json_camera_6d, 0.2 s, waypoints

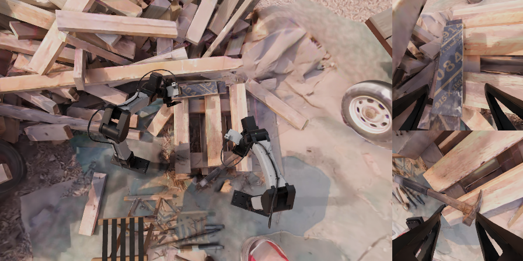R 212 86 1047, -19 26 95, 49 -81 32, 64. L -103 -209 1164, 69 -10 71, 17 98 -3, 98. Camera 1168, 0 -21 -98
{"right": {"position": [0.212, 0.086, 1.047], "rotation": [-0.852, -0.523, -0.023, 0.489, -0.811, 0.322], "gripper": 0.064}, "left": {"position": [-0.103, -0.209, 1.164], "rotation": [0.701, -0.141, -0.700, 0.171, 0.985, -0.027], "gripper": 0.098}}

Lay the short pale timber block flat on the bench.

{"right": {"position": [0.215, 0.092, 1.051], "rotation": [-0.748, -0.663, 0.034, 0.641, -0.707, 0.298], "gripper": 0.064}, "left": {"position": [-0.136, -0.189, 1.160], "rotation": [0.714, -0.212, -0.668, 0.247, 0.968, -0.044], "gripper": 0.098}}
